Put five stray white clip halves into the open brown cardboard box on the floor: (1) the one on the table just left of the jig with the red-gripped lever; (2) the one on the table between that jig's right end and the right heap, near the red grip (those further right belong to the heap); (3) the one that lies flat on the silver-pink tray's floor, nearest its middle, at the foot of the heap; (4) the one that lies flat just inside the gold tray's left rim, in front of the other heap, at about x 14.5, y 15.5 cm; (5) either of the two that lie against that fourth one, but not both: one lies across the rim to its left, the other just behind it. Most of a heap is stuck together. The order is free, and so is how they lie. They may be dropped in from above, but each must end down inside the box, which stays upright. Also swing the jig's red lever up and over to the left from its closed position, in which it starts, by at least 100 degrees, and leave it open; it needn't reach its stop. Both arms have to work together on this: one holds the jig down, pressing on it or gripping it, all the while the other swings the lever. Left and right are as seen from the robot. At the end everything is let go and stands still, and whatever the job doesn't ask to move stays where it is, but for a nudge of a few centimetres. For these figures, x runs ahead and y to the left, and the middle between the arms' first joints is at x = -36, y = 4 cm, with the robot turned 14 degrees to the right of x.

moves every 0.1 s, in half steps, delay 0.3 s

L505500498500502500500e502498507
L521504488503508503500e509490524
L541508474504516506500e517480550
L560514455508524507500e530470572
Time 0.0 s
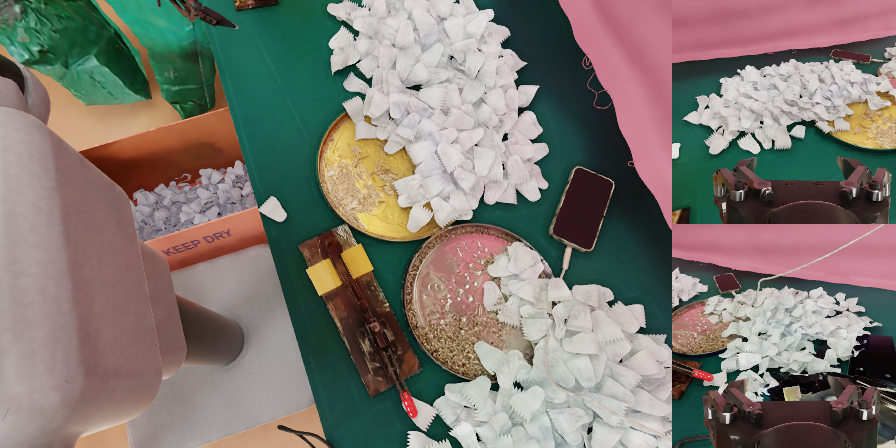C571 R531641186564556553563501423088e394614148 L462643395582557492492498400088e328607348

L573520436510532508500e544464589
L580528415509538510500e558460602
L584534397509544511500e576458612
L582540378507548511500e594458615
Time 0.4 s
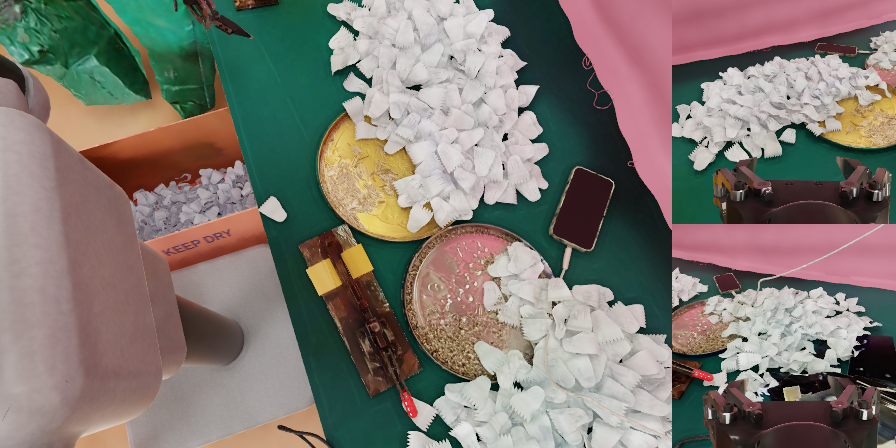C571 R531641186564556553563501423088e394614148 L471645389578560485480502402088e332603359

L576546363507550511500e609462609
L562552350505550510500e620468600
L549552339504550508500e628476588
L531552335500548506500e632484572
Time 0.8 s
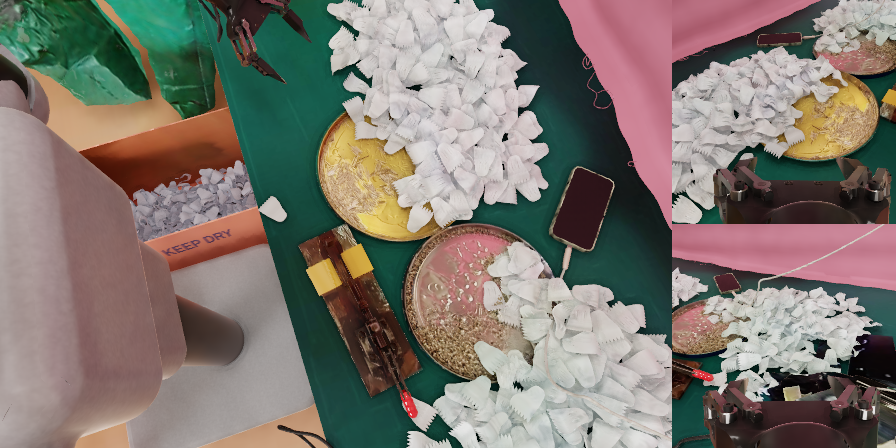C571 R531641186564556553563501423088e394614148 L487652369567567467452505413088e348595380

L515548338498546506500e630490559
L500542350498542506500e624498545
L493534365496536505500e612504532
L488526388497530503500e594504522
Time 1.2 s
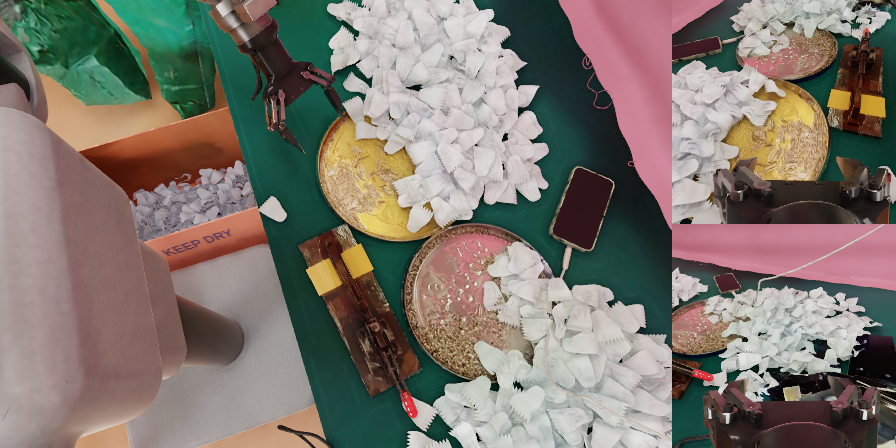C571 R531641186564556553563501423088e394614148 L497662338549571449425504434088e373591396

L486518417497522501500e569504513
L488512447497514501500e542504506
L494506479499506502500e518502502
L499502496
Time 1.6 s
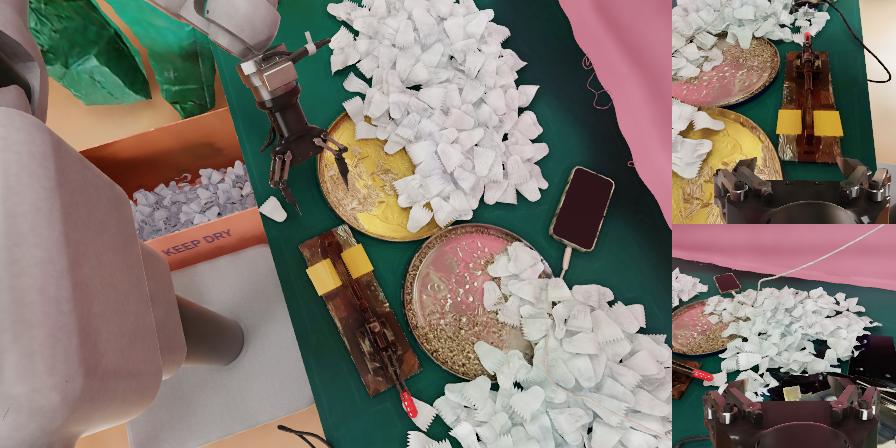C571 R531641186564556553563501423088e394614148 L496668313534571438412501453088e393591403

hold
hold
hold
R504500508500498500500e506500496
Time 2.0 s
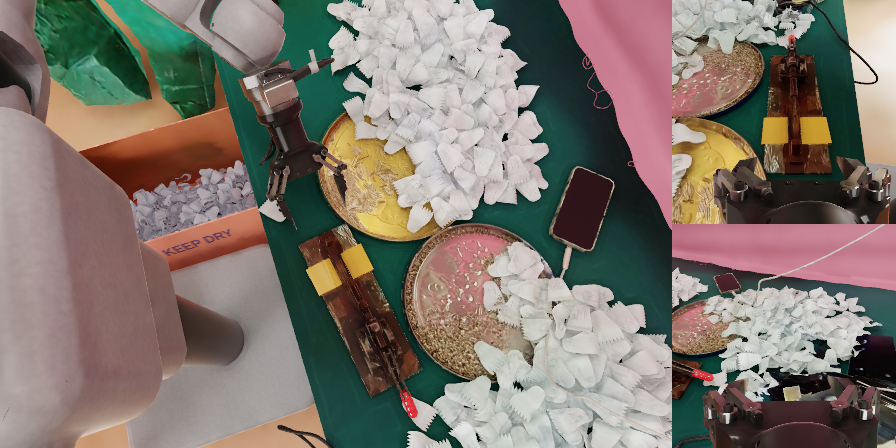C571 R531641186564556553563501423088e394614148 L495669308531570436410500456088e397591403

R512502527505488498500e522498484
R521506556508476496500e548496470
R529512577512466496500e573492459
R530516599512458496500e596486453
R524524610514452496500e615480453
R515528617512446496500e631472456
R507538610509444499500e646464463
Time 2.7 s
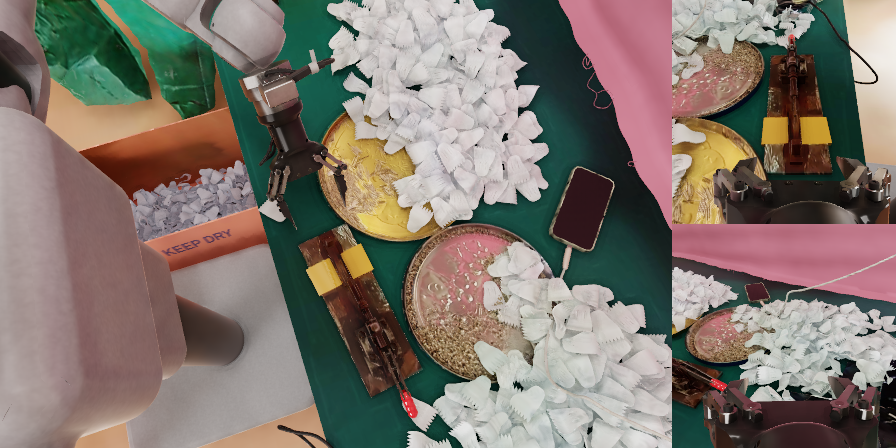C571 R535642196556551565575502434088e402613143 L495669308531571436410500456088e398591403

R499544603506444500500e654454476
R489552587503446499500e656446490
R481558568499446497500e652438505
R478560545492448497500e647432521
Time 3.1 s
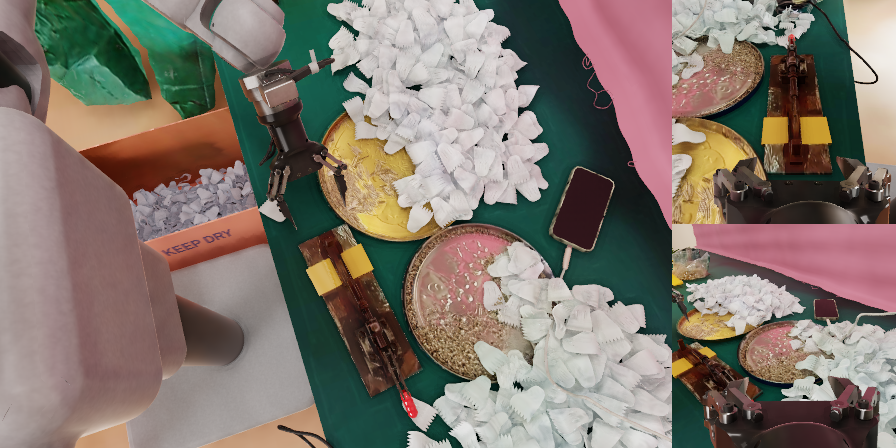C571 R537648222524543587596504472088e433605134 L495669308531571436410500456088e398591403

R481560523488452498500e637428532
R484556505486456497500e623430542
R489550490485462495500e604434548
R498538476484468492500e583436547
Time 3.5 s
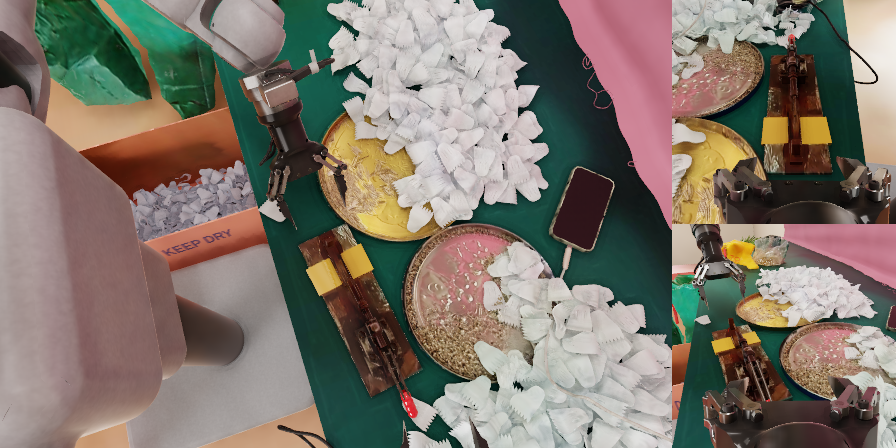C571 R533657235494544590600501506088e460595134 L495669308531571436410500456088e398591403

R503528473487474495500e565448543
R502520475489480496500e547462535
R504512482492490497500e526478522
R501504490e508490507
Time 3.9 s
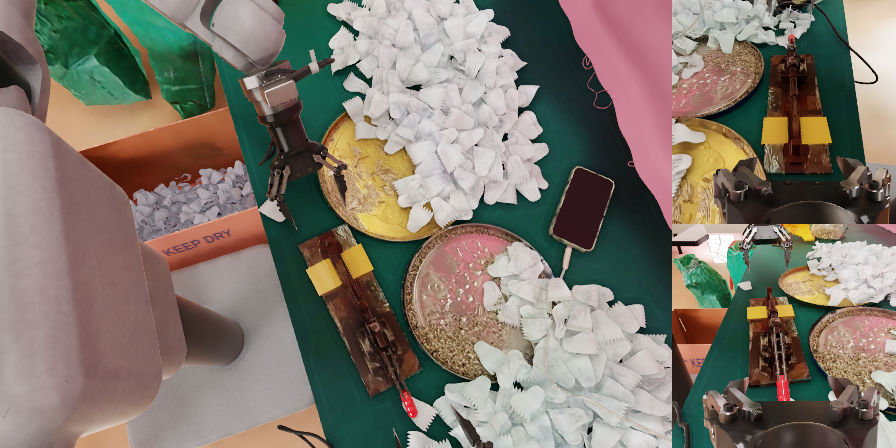C571 R530667234469553579593499537088e483581144 L495669308531571436410500456088e398591403

hold
hold
hold
hold
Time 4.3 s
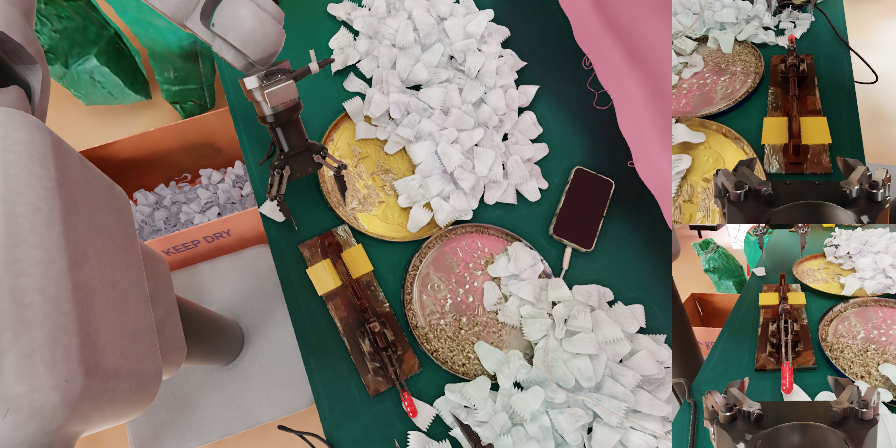C571 R530669231464557574590500543088e488576148 L495669308531571436410500456088e398591403

R497518509500500500494 L505512487500500500494
R494534517500500500494 L510522476500498500494
R490538516500500500488 L507524473500498500488
R490526509500500500488 L502518482499500502488
R493518508500498500488 L501516484499500502488e527490501
R495516509500498500488e503516499 L505516487500500500488e527488501
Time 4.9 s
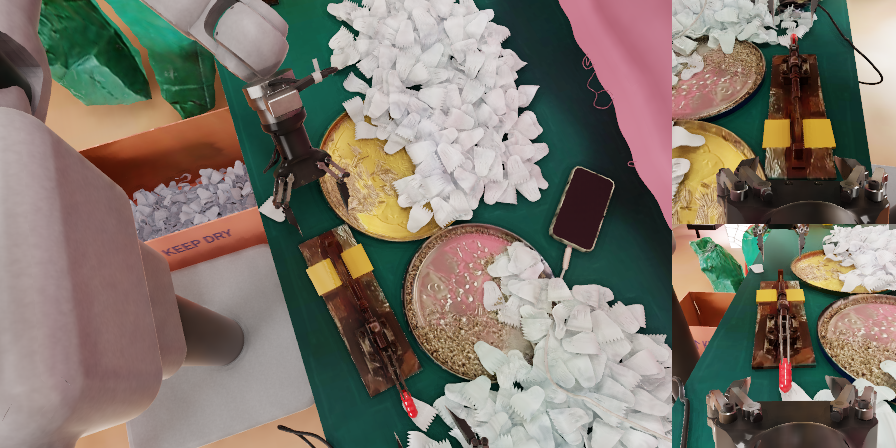C571 R530672233465557574590500543083e490576150 L496671306532571437410501456084e401592404

R497514509500500500488e498520495 L504512489500500500488
R498512506500502500488 L505510491498500499488
R496510505500500500488 L505508491498500499488
R496510505500500500488 L503510492500500500488
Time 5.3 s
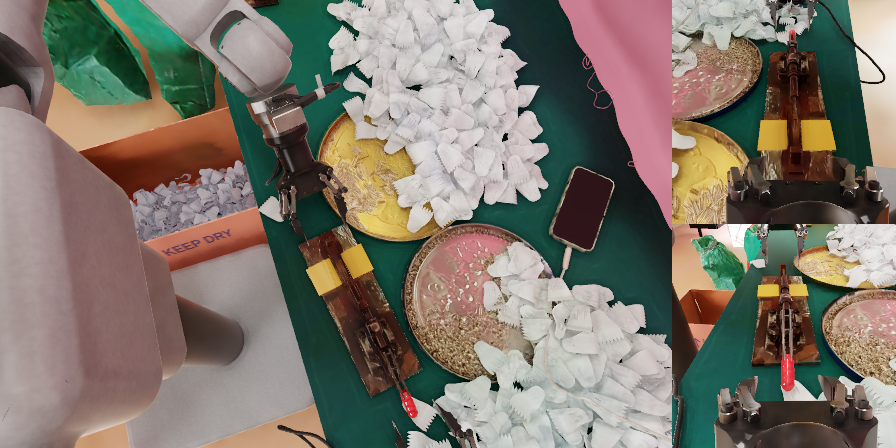C571 R529676235464557574590499544066e492578151 L497675303531571437410500456067e406591404

R498508506500498500488 L503508492500500500488
R496508505500498500488 L503506492500500500488e517490499
R498508506498500499488e496516494 L502508494500500500488e517488499
R499506502500500500488e492516491 L503502497500500500488
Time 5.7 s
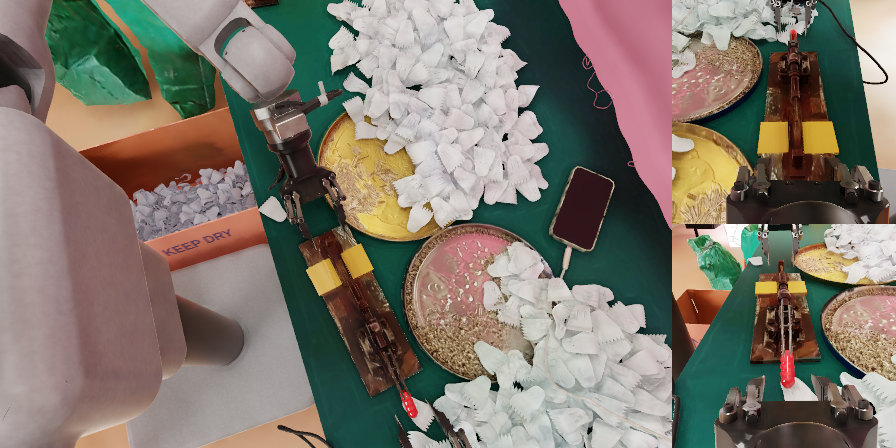C571 R528678235465557575590500543052e492579151 L498676301532570436410500456053e409592404

R499500502500500500488 L503500499500500500488
R500500500500500500488 L502498501500500500488
R501498503500500500488 L502500501500500500488
R501500503500500500488 L502500501500500500488
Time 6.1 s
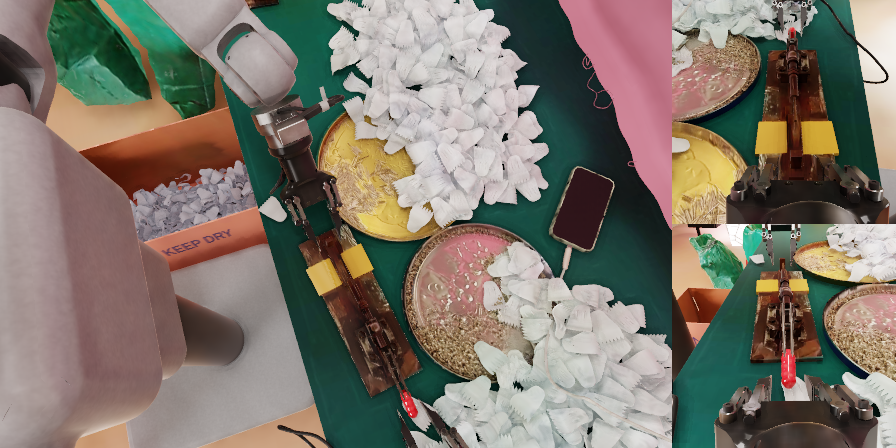C571 R528680236464557574590500543034e492581150 L498678300531571436410500456035e411590404

R499500502500500500488 L500500500500500500488
R499500502500500500489 L500500500500500500488
R500500500500500500491 L500500500500500500490
R500500500500500500495 L500500500500500500492
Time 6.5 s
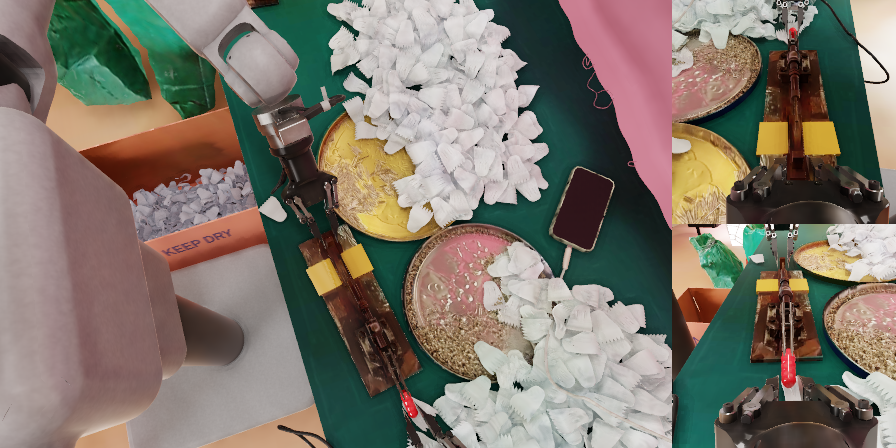C571 R528680236464557574590500543018e492581150 L499678300531571437410500456020e412590404

R499500502500500500495 L500498500500498500493
R499500502500500500495 L500498500498498499495
R500500500500500500504 L502500501498500499495
L502500501500500500504
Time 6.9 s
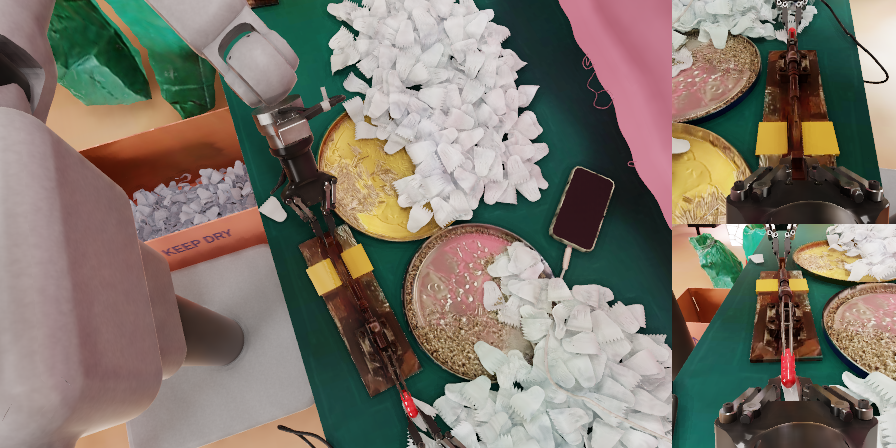C571 R528680236464557574590500543016e492581150 L498678300531571436410500456012e412590404

hold
hold
hold
R501476498491500495500
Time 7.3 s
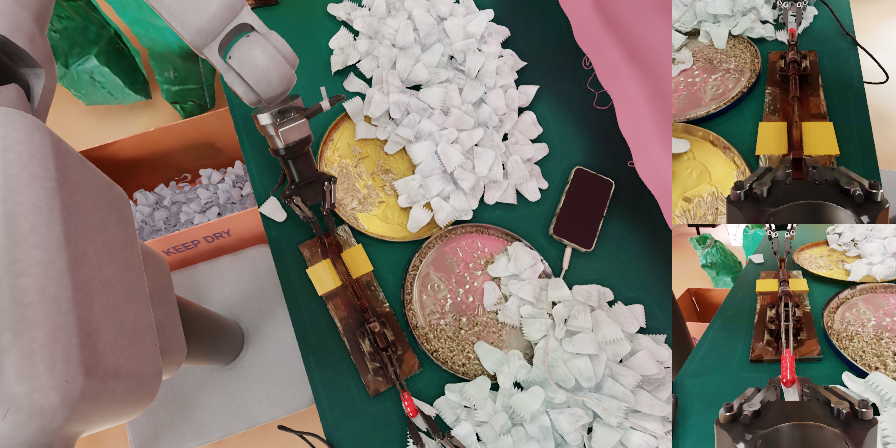C571 R528680236464557574590500543016e492581150 L498678300531570436410500456012e412590404

R504454493480500489500
R503438499479498488500
R498438506479498488500
R495438515479498487500
R491438520479498487500
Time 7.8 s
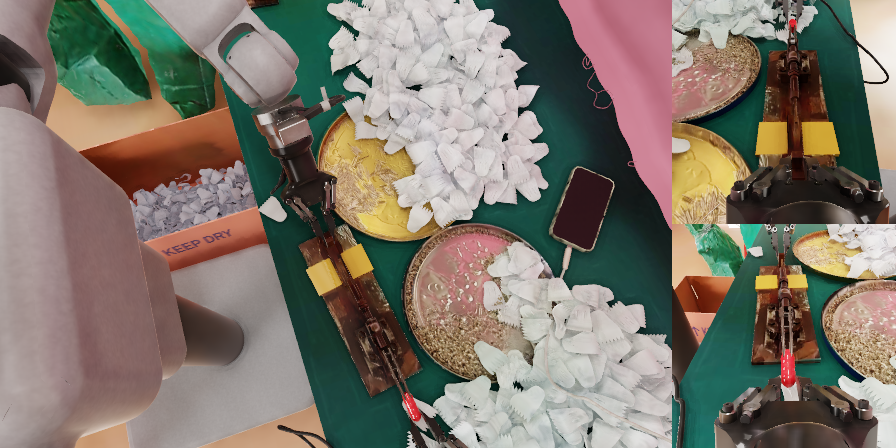C571 R528675235467565568590501543016e487580147 L498678300531571436410500456012e412590404

R486440529479498487500
R483444537479498487500
R479450543480498489500
R478454547480496489500
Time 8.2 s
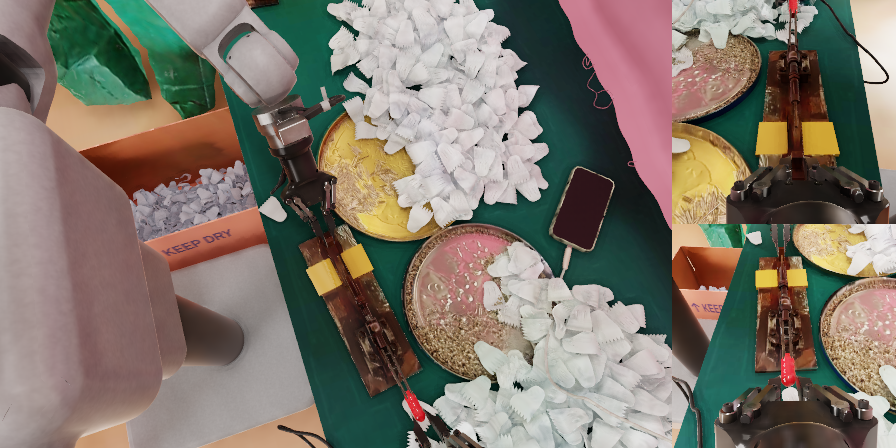C571 R528665236472577557590501543016e480579143 L498678300531571436410500456012e412590404

R476462551479496487500
R475468555479496487500
R474478557479496487500e535420552
R475486555477498486500e537412565
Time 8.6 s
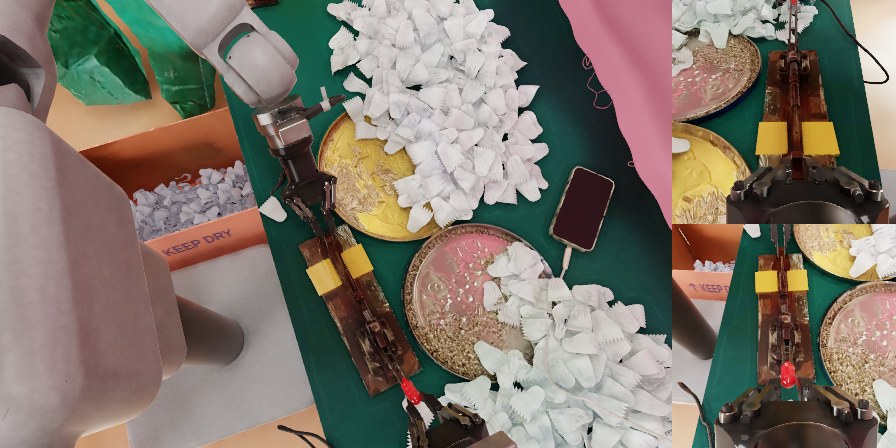C571 R525656242478587544591502542016e481573145 L498678300531571436410500456012e412590404

R476496551477500488500
R476502551477498488500
R487502532486498491528
R496502511497498497528e505474523
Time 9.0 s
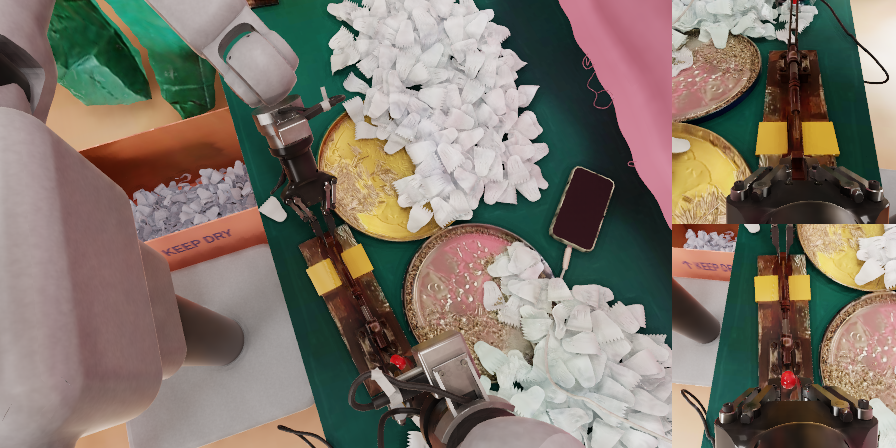C571 R519651254487595527590501543016e489557156 L498678300531571436410500456012e412590404

R500502500500500500522e496486505
R503500499500500500506
hold
hold
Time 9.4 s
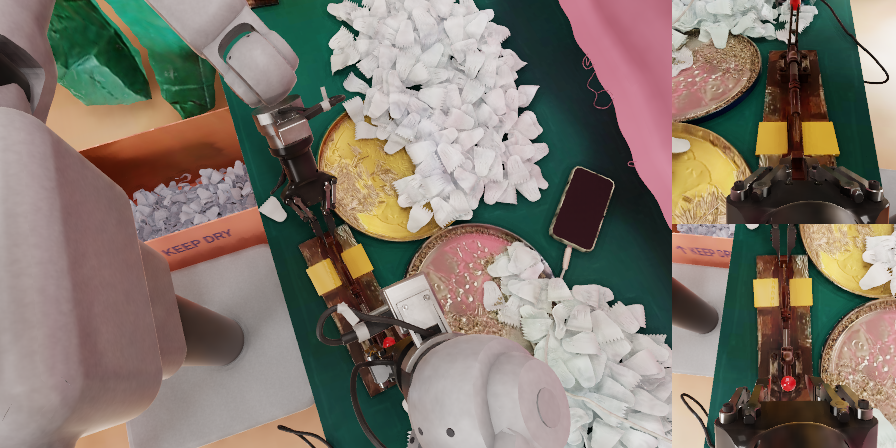C571 R516652260490598519590500543038e494549165 L498678300531571436410500456012e412590404

hold
R501484496 L500500500500500500540
R503468492 L500500500500500500540
R507470492e475466506 L493482508500500500533
R509480492e477460511 L491470514500500500514
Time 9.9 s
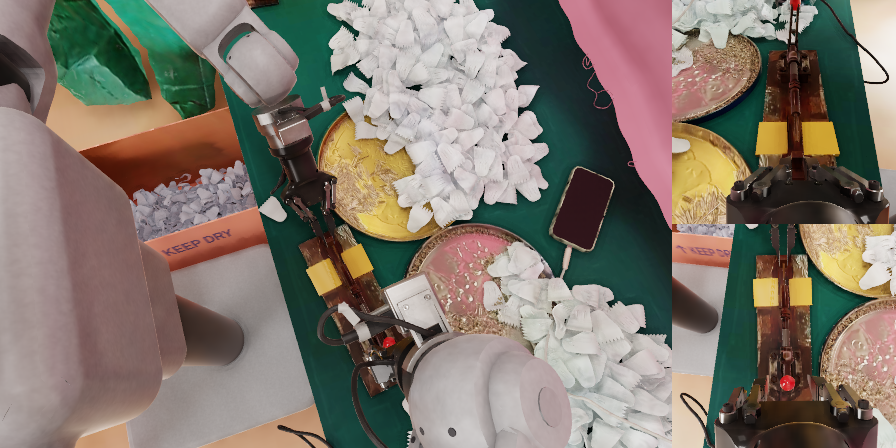C571 R516651260490598519590501543043e493548166 L498678300531571437410500456016e412590404

R508488490 L493466514
R506490494 L494472511
R504492495 L495476509
R503494497e485470514 L496480507
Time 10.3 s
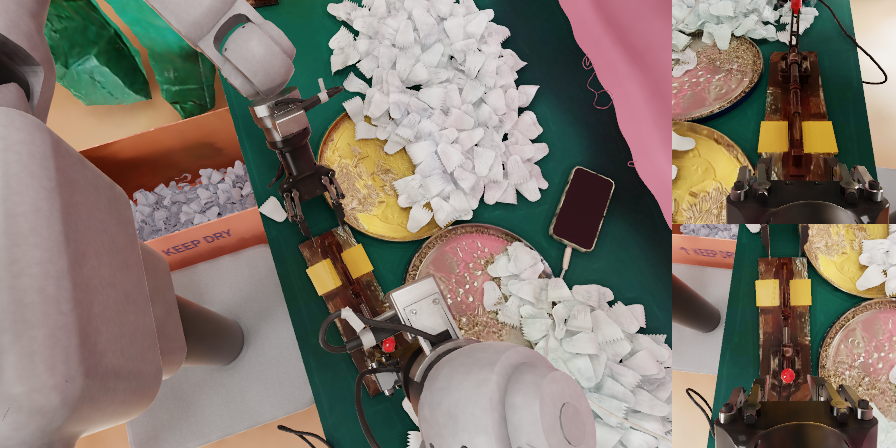C571 R517646258490598519590500544043e489543166 L498675302531571437410500455052e408589404

R503496497e483464519 L496484505
R504496495 L496488505
R504496495 L497488503
R501496496 L497488503
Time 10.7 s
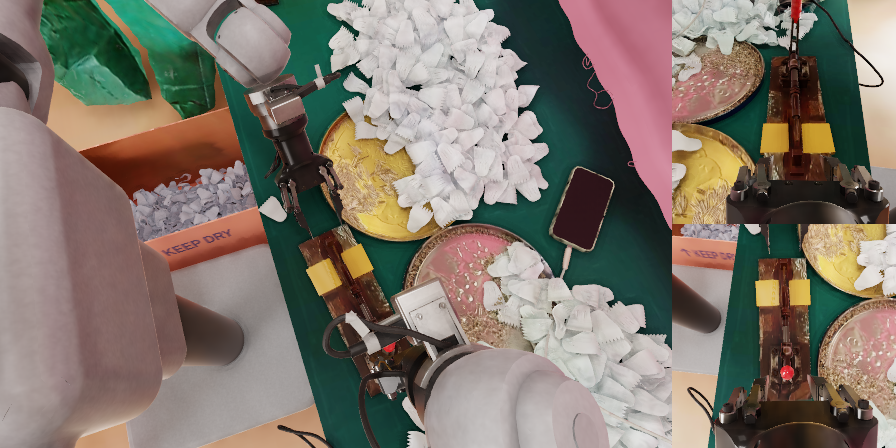C571 R517645258490598520590501543043e488541166 L497671304531571437410500455052e405588404

R501496496e487478513 L495488502
R501496498e485472518 L495490502
R503498497 L497492501e496488499
L498496499e500488500
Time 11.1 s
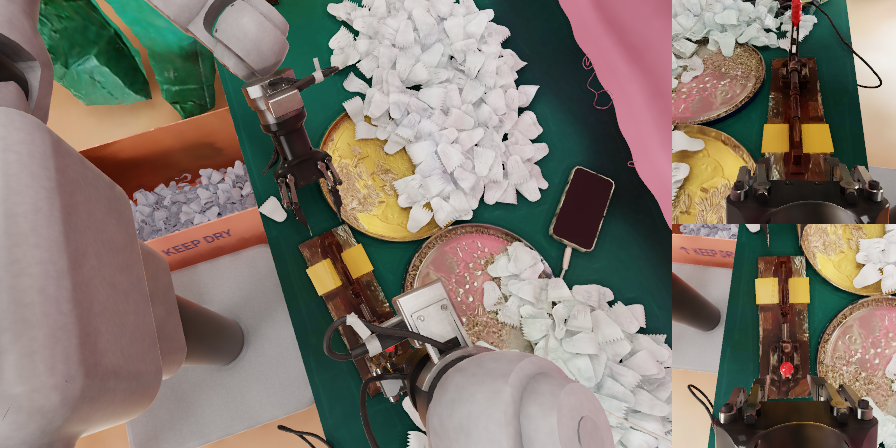C571 R518644257490598519590501543043e486538168 L496669305531571437410500455052e403588404

hold
L499498497
L499498496
L499498496
